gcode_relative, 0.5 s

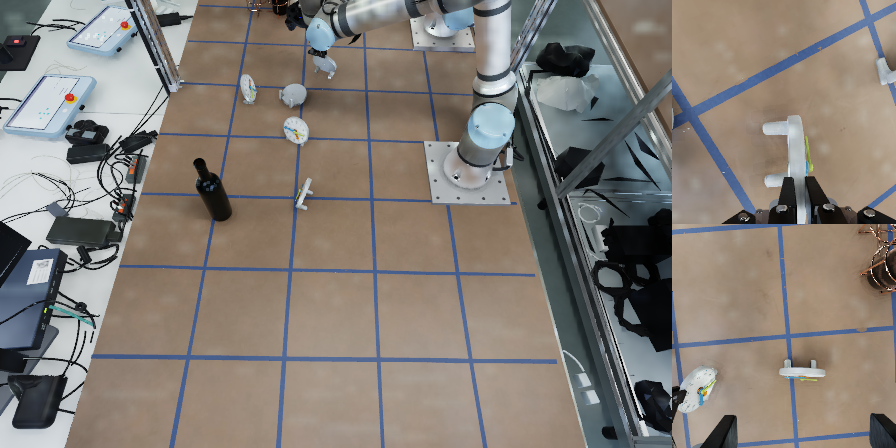R 526 -237 342, 6 -3 -100, -6 -100 3, 88. L 481 -45 118, -13 -28 -95, -40 -86 31, 10. Camera 449 1126 1008, -3 -48 -88, -100 -2 4

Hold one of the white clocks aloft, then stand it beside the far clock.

T2 G91 G1 X-0.2 Y24.0 Z23.4 A-5.1 B4.6 C-1.1 S0.0
